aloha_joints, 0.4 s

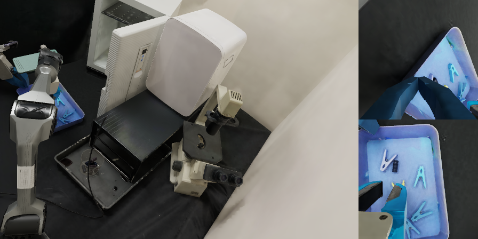R joints 50 120 -109 8 57 107, 337 141 69, 14 36 -92, 96 -27 5, 22. L joints 29 87 -48 -43 55 146, 329 276 47, 46 -37 -81, 53 -61 59, 0. Camera -109 -565 900, 71 23 -67, 57 -75 35
[0.510, 1.518, -0.836, -0.753, 0.952, 2.546, 0.00, 0.873, 2.100, -1.898, 0.145, 0.987, 1.859, 0.15]

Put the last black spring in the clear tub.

[0.501, 1.515, -0.834, -0.734, 0.939, 2.531, 0.00, 0.842, 2.295, -2.121, 0.257, 1.009, 1.844, 0.14]
